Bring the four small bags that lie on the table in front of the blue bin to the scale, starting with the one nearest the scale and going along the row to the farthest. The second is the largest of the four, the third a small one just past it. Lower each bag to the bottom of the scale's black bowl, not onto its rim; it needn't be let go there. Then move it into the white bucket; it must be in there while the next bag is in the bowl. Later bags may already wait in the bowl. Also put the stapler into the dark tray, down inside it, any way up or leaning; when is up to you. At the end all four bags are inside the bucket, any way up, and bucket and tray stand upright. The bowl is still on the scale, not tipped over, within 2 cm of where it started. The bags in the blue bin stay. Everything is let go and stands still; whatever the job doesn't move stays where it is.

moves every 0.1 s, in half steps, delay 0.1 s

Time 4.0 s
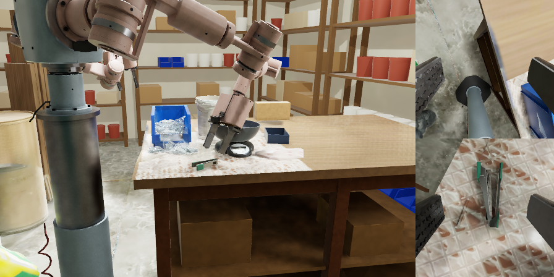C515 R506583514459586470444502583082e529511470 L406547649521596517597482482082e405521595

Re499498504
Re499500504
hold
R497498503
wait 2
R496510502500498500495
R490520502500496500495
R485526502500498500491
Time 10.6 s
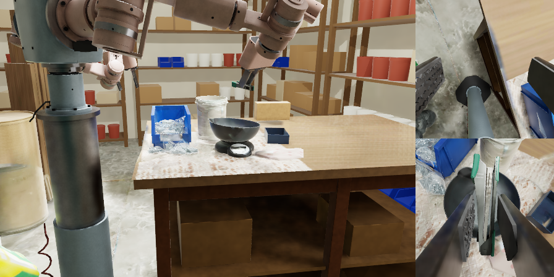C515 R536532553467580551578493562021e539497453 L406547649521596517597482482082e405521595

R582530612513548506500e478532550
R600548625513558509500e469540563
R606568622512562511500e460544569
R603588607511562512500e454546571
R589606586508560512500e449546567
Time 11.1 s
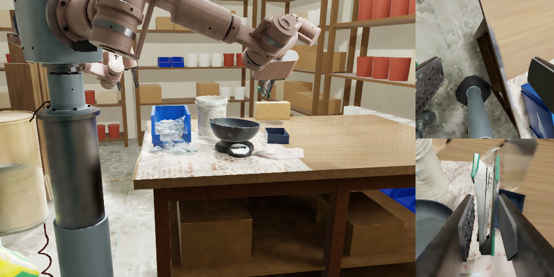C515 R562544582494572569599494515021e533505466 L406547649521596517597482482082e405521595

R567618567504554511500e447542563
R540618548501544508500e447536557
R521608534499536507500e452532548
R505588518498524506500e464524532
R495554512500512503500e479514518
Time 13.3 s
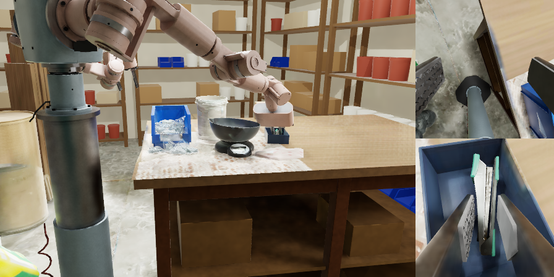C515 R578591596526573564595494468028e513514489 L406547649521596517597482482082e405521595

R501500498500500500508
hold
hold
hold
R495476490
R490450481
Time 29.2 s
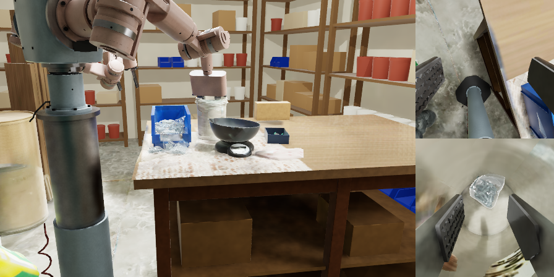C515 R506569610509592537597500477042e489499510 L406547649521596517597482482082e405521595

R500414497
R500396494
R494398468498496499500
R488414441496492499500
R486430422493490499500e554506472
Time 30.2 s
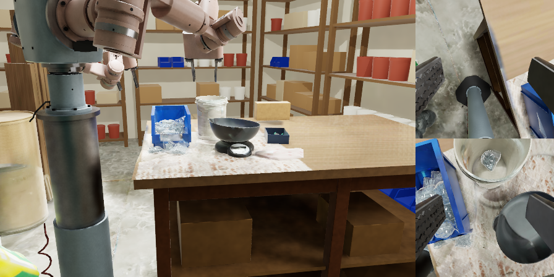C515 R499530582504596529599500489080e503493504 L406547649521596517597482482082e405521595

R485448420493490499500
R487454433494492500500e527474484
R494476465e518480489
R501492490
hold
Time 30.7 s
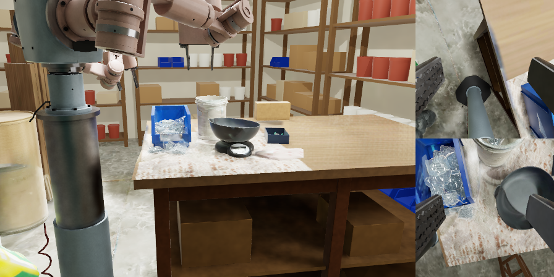C515 R495519567502597525600500495080e508490500 L406547649521596517597482482082e405521595

hold
R502514501e503506497
R500550503498500496500e509526489
R494600500497500492500e514554478
R484642491497498492500e519576466
R466672472494494495500e521588455
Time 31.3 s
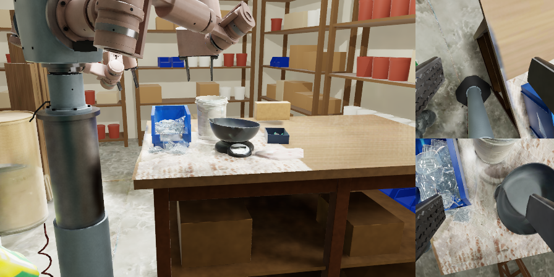C515 R494533567505597524600496495080e510497497 L406547649521596517597482482082e405521595

R444692448490490499500e521592446
R426688427488486505500e515588444
R421666414488486508500e511576445
R428630418488490508500e507558456
R451580441492492506500e504536471
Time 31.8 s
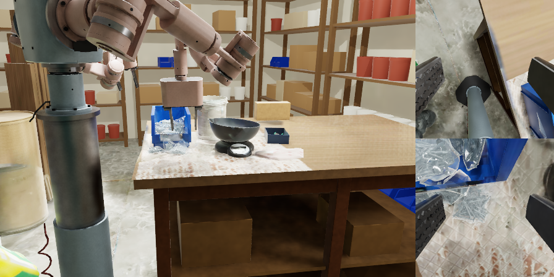C515 R478578552502599516600498504080e514517485 L406547649521596517597482482082e405521595

R480532474e503514487
R497506495
hold
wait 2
R500512500500504500500
R500524500500506500500
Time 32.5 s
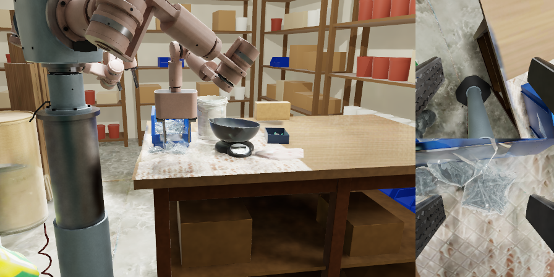C515 R473585547499599514600500506080e515521482 L406547649521596517597482482082e405521595

R498530499500506500500
R498524499
R499522502
R500526503
R499526502
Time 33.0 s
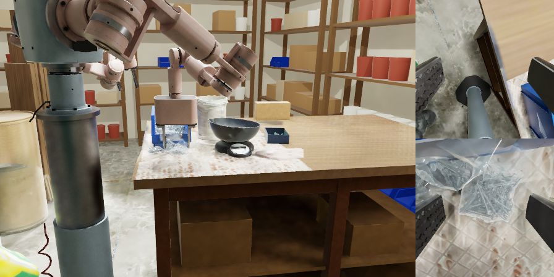C515 R473591547500599514600500503080e514524480 L406547649521596517597482482082e405521595

R499524502
R499516502
R500510500
R500504500500500500495
R500502500500500500495
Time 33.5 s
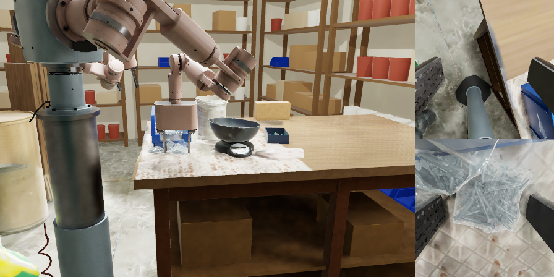C515 R473595547500599514600500503079e513526479 L406547649521596517597482482082e405521595

R500500500500500500495
R500500500500500500495
R500500500500500500495
R500500500500500500495
R502500501500500500495
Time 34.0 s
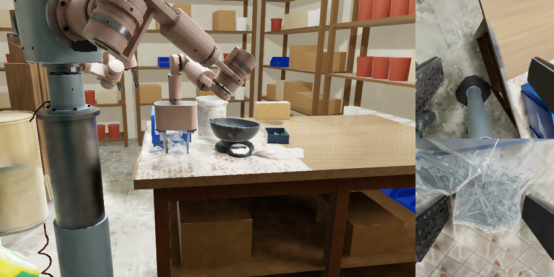C515 R473595547500599514600500503071e513526479 L406547649521596517597482482082e405521595

R500500500500500500495
R500500500500500500495
R500500500500500500495
R500500500500500500495
R500500500500500500495
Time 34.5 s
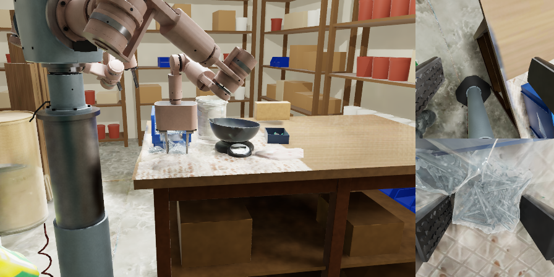C515 R473596547500599514600500503065e513526479 L406547649521596517597482482082e405521595

R500500500500500500495
R500500500500500500495
R500500500500500500495
R499500502500500500495
R501474498500500500507
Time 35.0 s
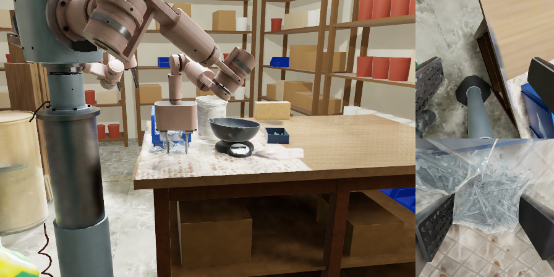C515 R473596547500599514600500503061e513525480 L406547649521596517597482482082e405521595

R502448494
R516422500
R527406505
R549410514500504500500
R568424520
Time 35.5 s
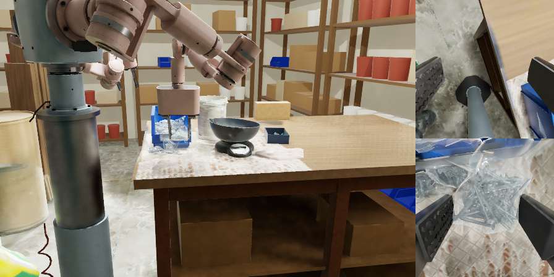C515 R477579547499599513600501503061e516518482 L406547649521596517597482482082e405521595

R581430523500506500500
R584434523500510500500
R586438523501510498500
R585442524501508498500
R585442524500508500500
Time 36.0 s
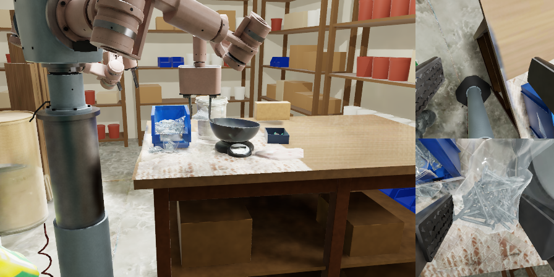C515 R497562553500599514600500497061e523505482 L406547649521596517597482482082e405521595

R585440524500508500500
R575448521500508500500
R566454518500508500500
R535476509
R509492502
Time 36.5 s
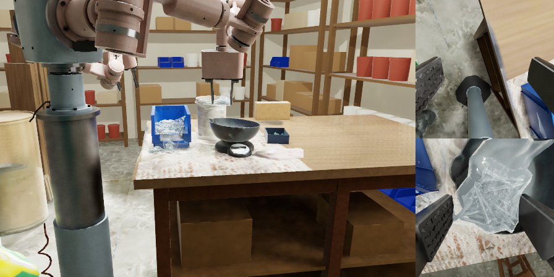C515 R517550558501599513600500491061e525494483 L406547649521596517597482482082e405521595

hold
hold
R512536511502502501500e500520497
R543622524503506503500e494562492
R565692517500508500500e488594484
R554676497496508499500e486582485
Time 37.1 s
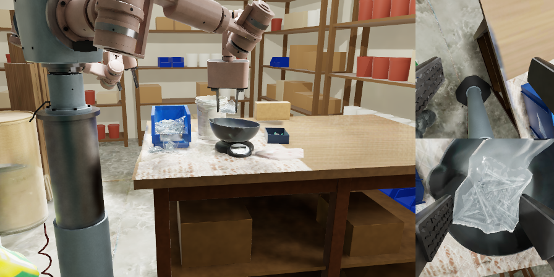C515 R523564562501599515599501489061e524499482 L406547649521596517597482482082e405521595

R521584492e492538491
R503520497
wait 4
R500504500
R500506500
R500506500
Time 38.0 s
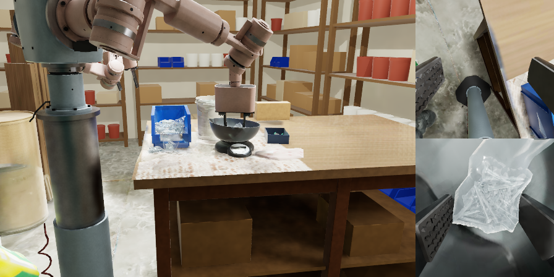C515 R528582561502599513599500486061e523508480 L406547649521596517597482482082e405521595

hold
R500502500
R500504500
R500506500
R501506498
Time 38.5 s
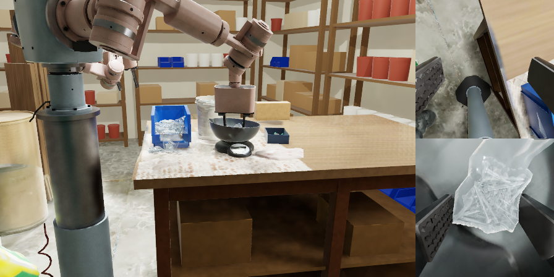C515 R528582561502599514599500486061e523508480 L406547649521596517597482482082e405521595

R500504497
R500504500
R500506500
R500500500
R500500500
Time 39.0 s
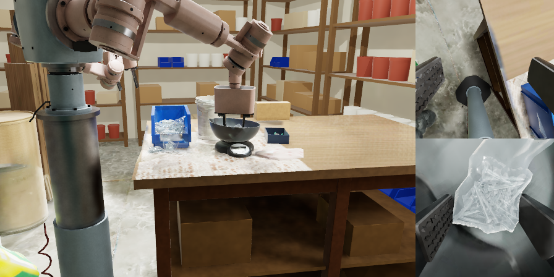C515 R528583561502599514599500486061e522508481 L406547649521596517597482482082e405521595

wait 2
R494478510
R489452522
R481424537507502498500
R477410547513504498500
R474410554513502498500
R470414559513502498500
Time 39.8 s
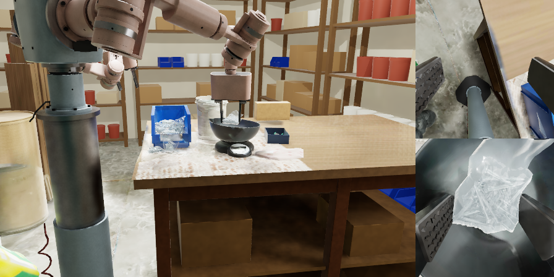C515 R524568569503598518599500484061e521501486 L406547649521596517597482482082e405521595

R465422567513502498500
R462428573514504496500
R457434576514504496500
R455436578513502498500
R454436582514502499500
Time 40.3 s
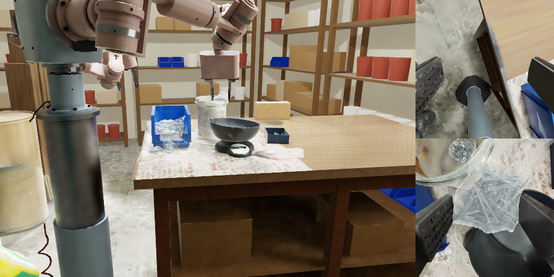C515 R515549587506595529598500481061e513491496 L406547649521596517597482482082e405521595

R453438584515504498500
R459448571513504498500
R463454560510502498500
R480474535
R492492509
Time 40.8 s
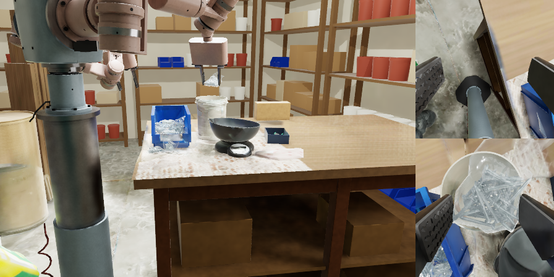C515 R505536604509592539597501477061e501481505 L406547649521596517597482482082e405521595

hold
hold
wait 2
R502534515e489514506
R507614541e466546518
R503680542e452570522
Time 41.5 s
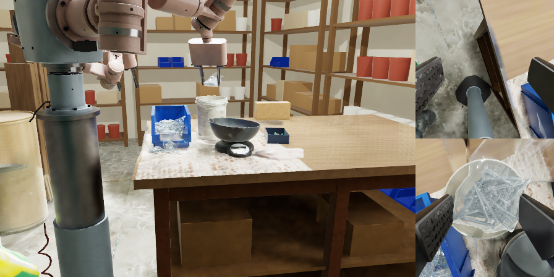C515 R506541608509591540597500477061e499482506 L406547649521596517597482482082e405521595

R491666522e460562515
R489580504e482530505
R494518500
hold
hold
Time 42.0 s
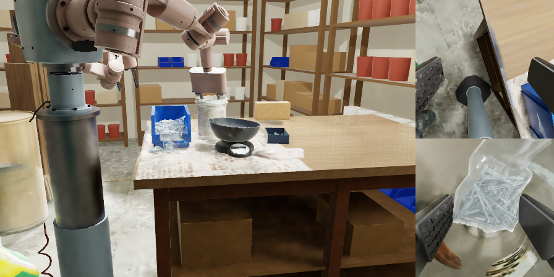C515 R506566612509592539597500477061e492492509 L406547649521596517597482482082e405521595

hold
hold
R499498502500498500514
R500500500500498500509
hold
hold
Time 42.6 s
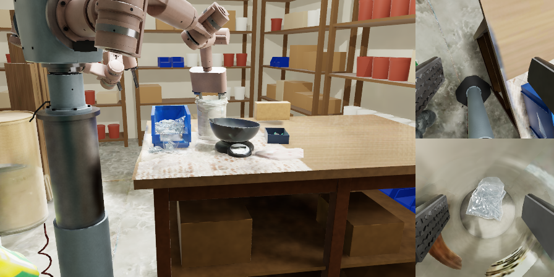C515 R506566612509591540598500478071e492491509 L406547649521596517597482482082e405521595

hold
hold
hold
R498472499
R500444497
R501410496
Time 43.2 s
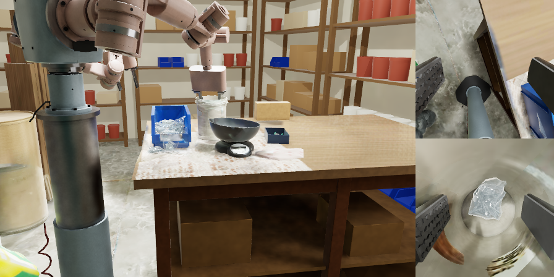C515 R505561612508592539598500478071e493490509 L406547649521596517597482482082e405521595

R500394494
R498400466498496499500
R493414438496492499500
R493428420494488498500
R494434412493486499500
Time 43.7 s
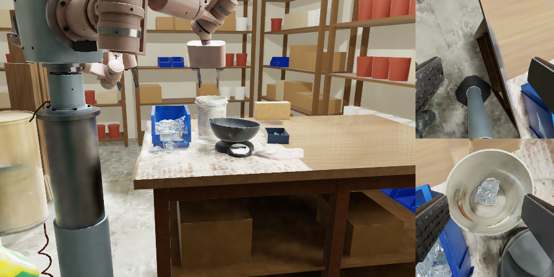C515 R503537600506593537599500483071e502483504 L406547649521596517597482482082e405521595

R494438407492486501495
R494440410493488499495
R494440407493486499495
R493440408493486499495
R495446418493488499495
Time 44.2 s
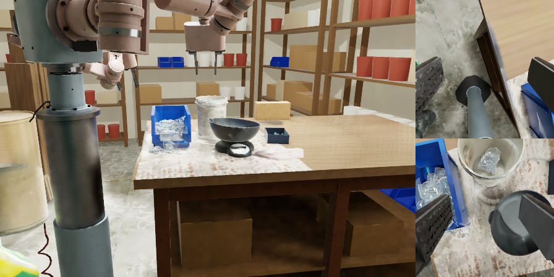C515 R500523578502595531600499495065e513481496 L406547649521596517597482482082e405521595

R494454431494490500495
R498474463497496500495
R501492490500500500495
R500500500500500500495
R500502500500500500495
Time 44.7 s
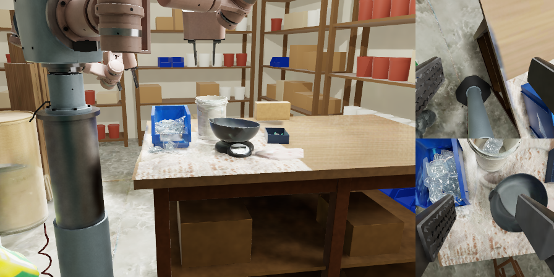C515 R499515567500596528600499501058e518478492 L406547649521596517597482482082e405521595

R500500500500500500495
R500500500500500500495
R500500500500500500495
hold
hold
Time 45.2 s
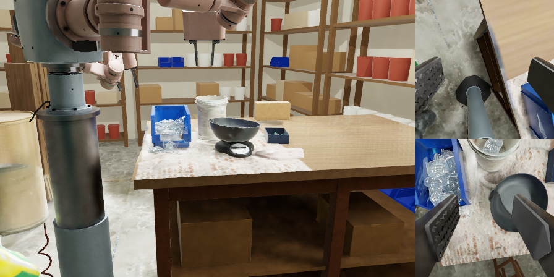C515 R499515567500596528600499501051e518478492 L406547649521596517597482482082e405521595

hold
R499520502498500499500e501510498
R492574501497500495500e504540495
R477642496494500492500e506578490
R451694480492496493500e505606483
R419720456493488496500e501620474
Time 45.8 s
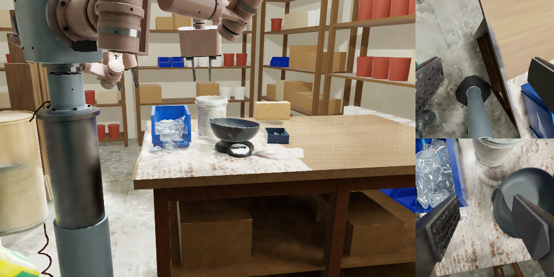C515 R495535567504597526600495500050e518488491 L406547649521596517597482482082e405521595

R391720430490482502500e497618468
R375700409489480506500e489608467
R382654410491482511500e487586470
R421592436493488508500e492554479
R471534472e497520492
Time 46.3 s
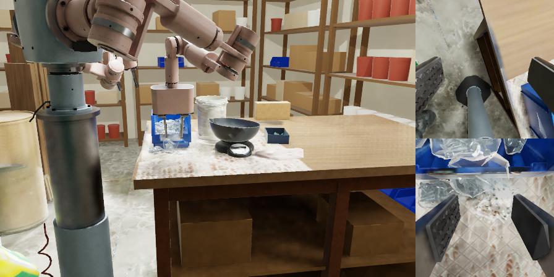C515 R467584547498598518599500514050e517514484 L406547649521596517597482482082e405521595

R494506495
hold
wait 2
R498508509
R497516519
R496518523
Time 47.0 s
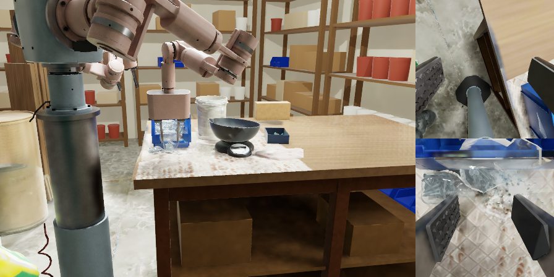C515 R466586549497598519599500515050e516516484 L406547649521596517597482482082e405521595

R494518522
R494518522
R495514517
R496518510
R498524506
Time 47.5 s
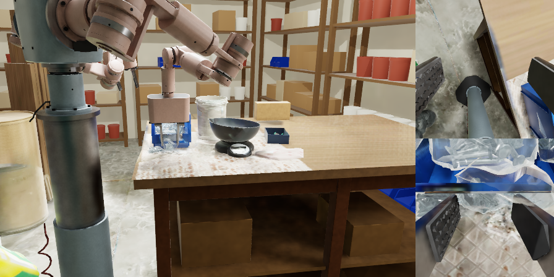C515 R466590553497598519599500515050e513518486 L406547649521596517597482482082e405521595

R498524506
R498522509
R496518507
R498512506
R499506504502500501495
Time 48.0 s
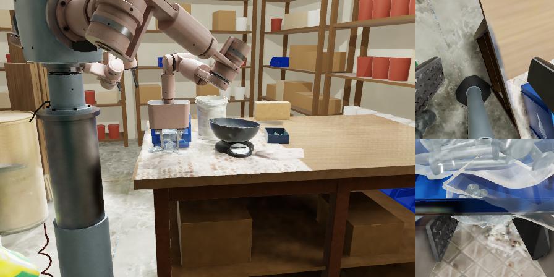C515 R465595555498598518599500514050e511520486 L406547649521596517597482482082e405521595

R499502502502500501495
R499500502502500501495
R500498500500500500495
R500498500500500500495
R499500502500500500495
